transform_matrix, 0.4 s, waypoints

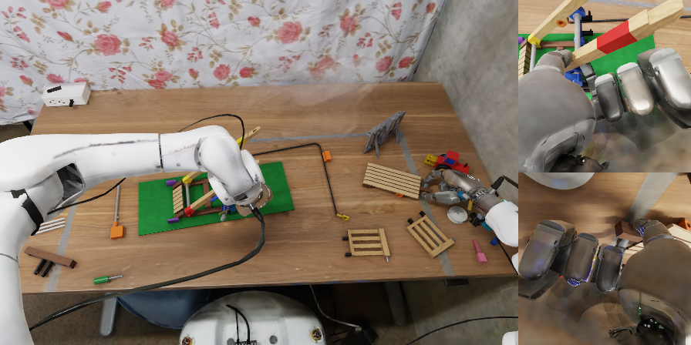R 539 -524 14, 23 43 -88, -88 47 0, 9, tips -39 -156 235, -38 -172 236, -19 -147 138, 2 -149 134, 22 -157 126. L 515 47 141, 87 36 -34, 1 -70 -71, 13, tips -68 158 223, -68 180 224, -35 155 127, -17 158 124, 2 165 116. Camera 33 -8 896, 56 -3 -83, -6 -100 0
right matrix: -0.406 -0.885 0.229 0.539 -0.776 0.466 0.426 -0.524 -0.483 -0.005 -0.875 0.014; gripper: 0.009; thumb: -0.039 -0.156 0.235; index: -0.038 -0.172 0.236; middle: -0.019 -0.147 0.138; ring: 0.002 -0.149 0.134; little: 0.022 -0.157 0.126
left matrix: 0.492 0.008 0.870 0.515 -0.619 -0.699 0.357 0.047 0.612 -0.715 -0.339 0.141; gripper: 0.013; thumb: -0.068 0.158 0.223; index: -0.068 0.180 0.224; middle: -0.035 0.155 0.127; ring: -0.017 0.158 0.124; little: 0.002 0.165 0.116

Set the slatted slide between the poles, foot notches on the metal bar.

right matrix: -0.406 -0.885 0.229 0.539 -0.776 0.466 0.425 -0.522 -0.483 -0.005 -0.876 0.013; gripper: 0.000
left matrix: 0.491 0.011 0.871 0.515 -0.632 -0.684 0.365 0.044 0.600 -0.729 -0.329 0.137; gripper: 0.000
